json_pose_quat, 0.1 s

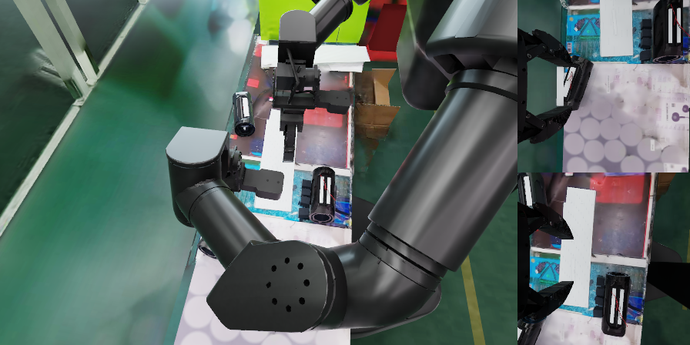R 212 -62 93, 1 0 -100, -7 100 0, 84. L 342 177 108, 1 -1 -100, 2 100 -1, 79. Camera 213 518 828, 8 -55 -83, -99 -12 -1
{"right": {"position": [0.212, -0.062, 0.093], "rotation": [0.005, -0.033, 0.999, -0.002], "gripper": 0.084}, "left": {"position": [0.342, 0.177, 0.108], "rotation": [0.003, 0.009, 1.000, -0.003], "gripper": 0.079}}

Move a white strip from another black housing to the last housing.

{"right": {"position": [0.170, -0.018, 0.092], "rotation": [0.000, -0.019, 1.000, 0.002]}, "left": {"gripper": 0.068}}
